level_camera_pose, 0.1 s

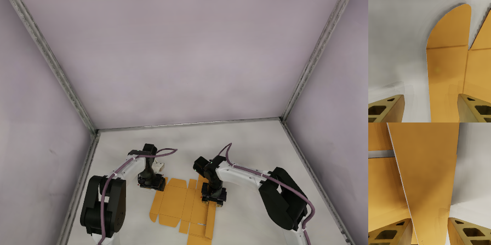R 96 857 309, -4 98 -21, 97 -2 -24, 30. L -159 854 381, 14 99 -4, 96 -14 -25, 45. Camera 884, -2 73 68, 100 3 0
R524714327496598479597498476030 L460713345514599496596486475045

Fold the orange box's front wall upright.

R525717327498597477597496476030 L460713345514599496596486475044
